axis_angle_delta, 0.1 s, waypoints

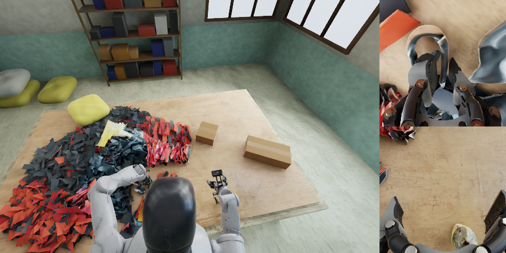R 444 -252 209, 80 19 -57, 22 -98 -1, 121. L 477 284 19, 8 -7 -99, -70 71 -11, 11. Camera -44 -65 1324, 66 0 -75, 2 -100 1

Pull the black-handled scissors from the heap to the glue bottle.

right position: -3.0 -3.0 0.0; rotation: -0.13 0.00 0.99 4.0
left position: 0.0 0.5 2.5; rotation: -0.73 -0.68 0.05 10.0; gripper: 0.0
